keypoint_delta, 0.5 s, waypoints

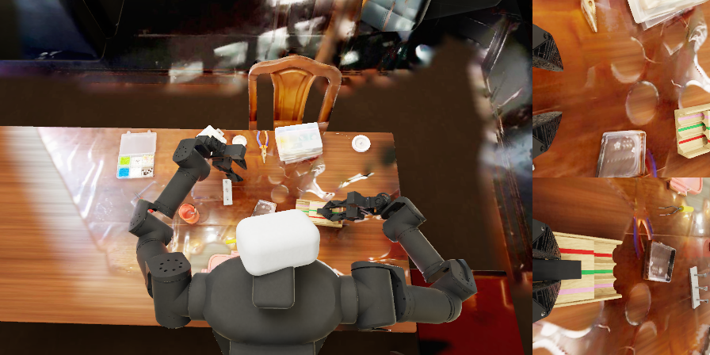R 227 1293 333, -71 69 9, 11 -2 99, 22. L -105 1258 485, 48 87 -12, -24 0 -97, 44. Camera 1345, -1 94 35, 100 1 0

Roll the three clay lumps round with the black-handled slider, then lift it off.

R489506502505503521501505477 L500500500499500495501501504
